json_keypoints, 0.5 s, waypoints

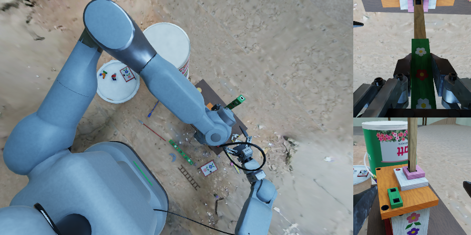R 511 -114 329, 26 95 -17, 96 -26 6, 100. L 523 -22 438, 49 3 -87, -5 100 0, 22. Camera 274 3 1205, 9 11 -99, 77 -64 0
{"right": {"points": [479.0, -228.4, 349.9, 452.7, -99.1, 325.6, 568.5, -129.8, 333.2]}, "left": {"points": [464.7, -25.1, 542.6, 522.3, -1.0, 438.1, 524.6, -42.7, 438.0]}}

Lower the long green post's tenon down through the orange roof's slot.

{"right": {"points": [479.1, -228.4, 350.0, 452.1, -99.0, 325.5, 569.1, -129.9, 333.2]}, "left": {"points": [464.6, -25.2, 533.2, 522.9, -11.8, 428.7, 524.0, -31.8, 428.6]}}
